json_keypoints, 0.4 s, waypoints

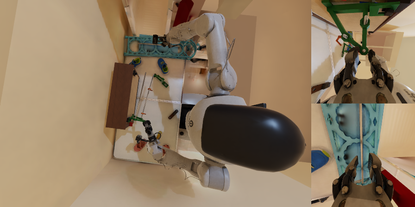R 341 -662 101, 43 -23 -87, 3 -96 27, 29. L 386 59 243, 49 -87 -3, 8 1 100, 25. Camera 323 -55 1189, 1 -4 -100, -99 -12 0
{"right": {"points": [289.4, -634.3, 205.4, 339.8, -638.6, 93.8, 341.5, -685.8, 107.2]}, "left": {"points": [328.0, 163.9, 247.0, 388.2, 59.3, 265.8, 384.6, 58.9, 220.9]}}

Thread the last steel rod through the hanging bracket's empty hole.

{"right": {"points": [285.9, -638.5, 201.3, 336.3, -642.7, 89.7, 338.0, -690.6, 103.4]}, "left": {"points": [327.0, 163.0, 247.8, 386.7, 58.4, 260.1, 384.2, 58.1, 228.4]}}
